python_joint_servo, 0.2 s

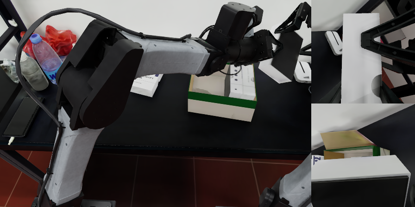R joints -28 109 106 -69 -38 -3, 415 -334 217, 51 42 -75, -15 -81 -56, 98. L joints -49 122 94 12 16 -46, 385 -274 210, 40 -88 -26, -49 -45 74, 36. Camera -83 -2 555, 62 6 -78, 5 -100 -3
right.servo_j([-0.494, 1.894, 1.844, -1.205, -0.661, -0.058])
right.gripper.move(0.098)
left.servo_j([-0.850, 2.134, 1.643, 0.217, 0.282, -0.799])
left.gripper.move(0.036)

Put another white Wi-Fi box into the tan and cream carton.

right.servo_j([-0.556, 1.904, 1.994, -1.458, -0.663, -0.183])
left.servo_j([-0.850, 2.130, 1.649, 0.219, 0.290, -0.802])
left.gripper.move(0.000)
